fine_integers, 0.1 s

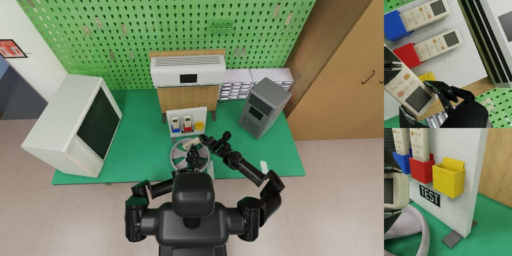R 560 -68 170, 63 59 -50, -31 -40 -87, 46. L 510 -6 163, 99 1 10, 5 -92 -40, 0. Camera -94 -1 1394, 52 0 -86, 0 -100 0
55962,-6800,16965,-19928,7693,-5370,4628,50973,-591,16326,-18816,3827,-20745,0

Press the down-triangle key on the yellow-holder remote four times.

55973,-6828,16970,-19923,7692,-5367,448,51264,-687,16169,-18733,3986,-20815,0
